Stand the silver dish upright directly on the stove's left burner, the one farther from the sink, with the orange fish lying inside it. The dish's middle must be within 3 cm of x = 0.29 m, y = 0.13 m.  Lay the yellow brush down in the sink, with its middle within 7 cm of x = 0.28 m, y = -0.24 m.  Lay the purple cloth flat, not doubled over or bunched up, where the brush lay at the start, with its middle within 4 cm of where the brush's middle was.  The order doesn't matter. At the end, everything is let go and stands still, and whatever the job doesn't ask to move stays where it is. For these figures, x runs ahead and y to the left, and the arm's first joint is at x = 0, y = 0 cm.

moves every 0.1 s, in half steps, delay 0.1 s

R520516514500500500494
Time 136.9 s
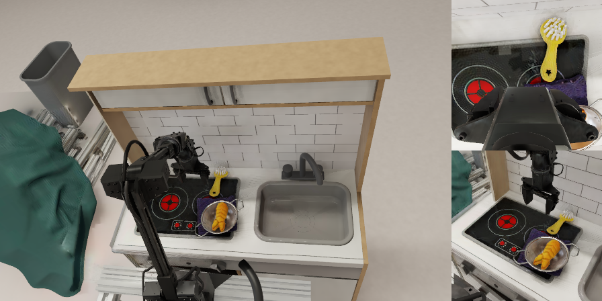C550 R449696390500600502402500520056

R534532522497498501494
R528526516
R521528511496500500492
R518528514498498499493
R518530514
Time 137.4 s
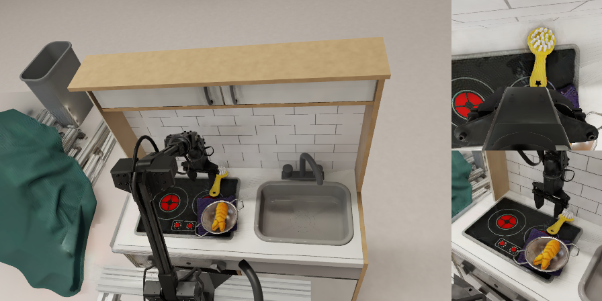C550 R455701394501600501402500522044

R515526510
R512520508
R509518505
R508516506
R509516505
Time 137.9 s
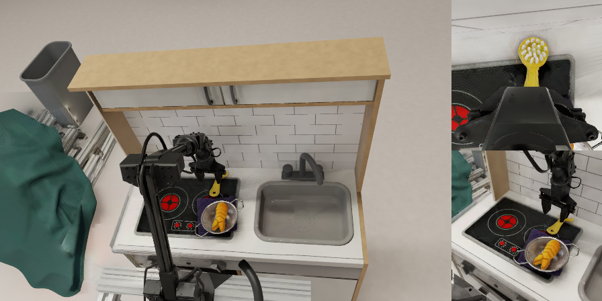C550 R458705396501600501403500522044

R506516505
R506516505
R504512502
R501508498
R500506500
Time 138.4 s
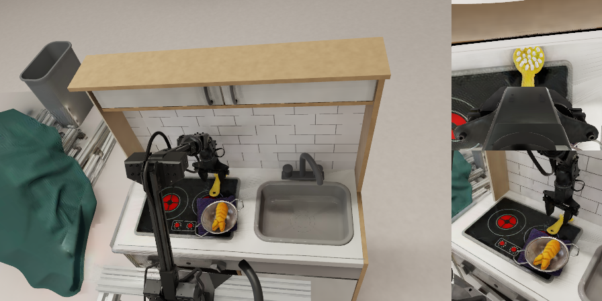C550 R460706397501600501403500523044

R500506500
R498506499
R498506499
R498504499
hold
hold
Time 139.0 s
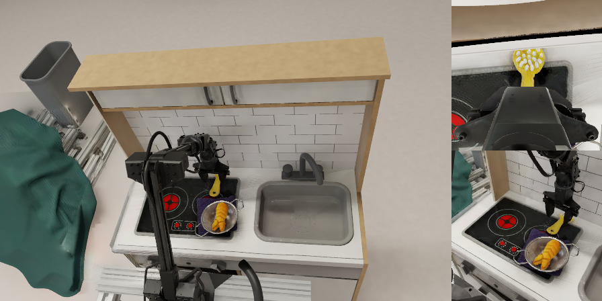C550 R460707397501600501402500521044

R500508500
R498514499
R497512501
R498514499
R500514500
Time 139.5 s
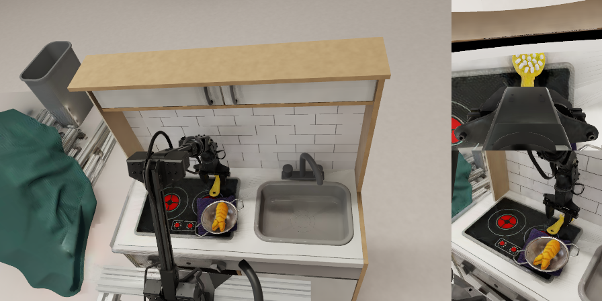C550 R460709397501600501402500521044

R498514499
R498514499
R498514499
R499514497
R498512499
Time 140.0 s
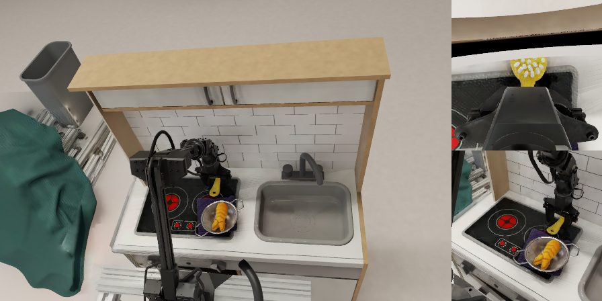C550 R460713397501600501402501521044

R496514498
R496514498
R498516499
R500500500
R500500500500500500500
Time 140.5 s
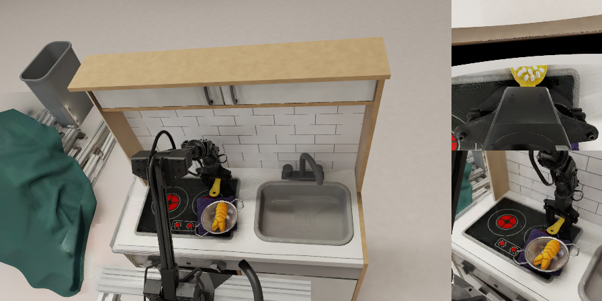C550 R460714398501600502402501521044

R499506497
R499504497
R501504498500500500489
R500502500500500500489
R499502497498500499461
R500502496497500501465
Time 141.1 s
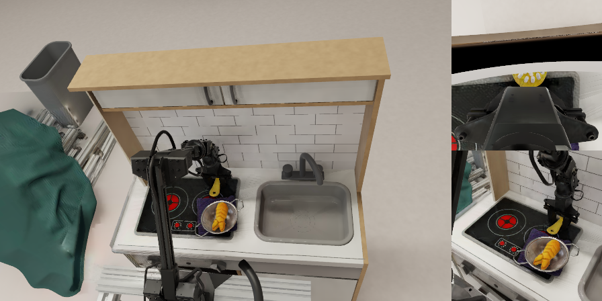C550 R460714398501600503402501521020

R499502497497500501480
R499502497499500502480
R499502497500500500480
R499478497
R500456500
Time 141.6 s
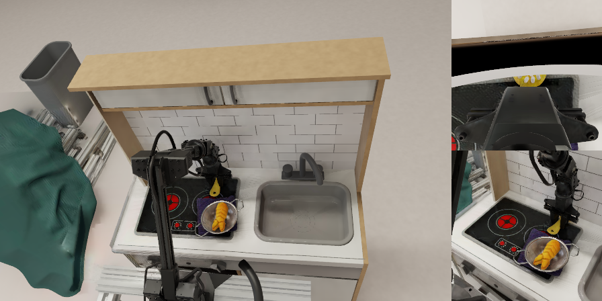C550 R460714398501600503402501520020

R500428500
R500402504
R503428508
R504466509505500498490
R503486504
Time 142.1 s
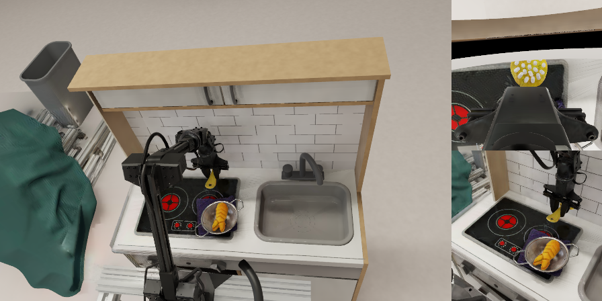C550 R460702397501600500402500520020

R501488503
R503490504
R503490504
R501490503
R501492503
R499494502
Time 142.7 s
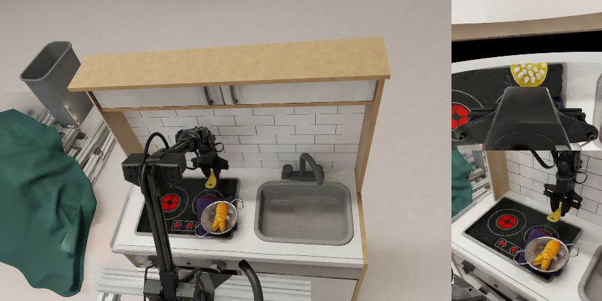C550 R460701397501600500402501520020

hold
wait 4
R522494488500502500490
R546488476
R561490464500508500490
R566494459499514502490
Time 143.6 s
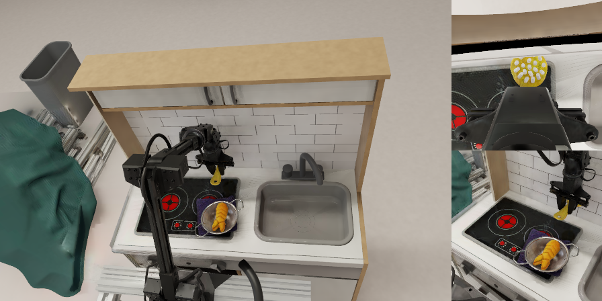C550 R468697395501600503403501523020

R557498462499512502490
R558500465500512500490
R561500464500512500490
R559502463499512502490
R559504463500512500490
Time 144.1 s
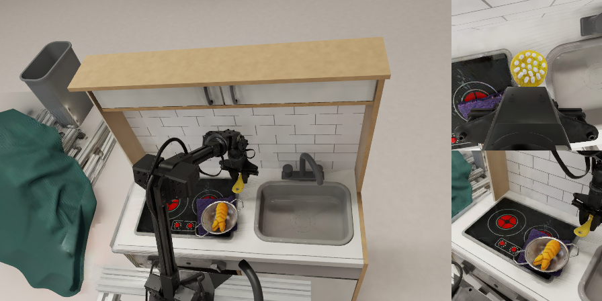C550 R483696386501600502405501532020

R560508461500512500490
R557506464500510500490
R558514465500512500490
R558524465500512500490
R555528467499510502490
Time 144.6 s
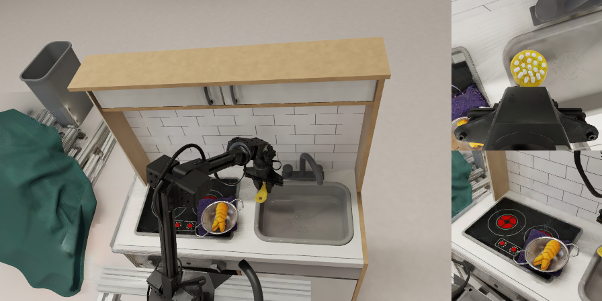C550 R498697378502600503409501542020

R547546470497510501490
R540562473497510501490
R533560479499506502490
R523568485
R516574490
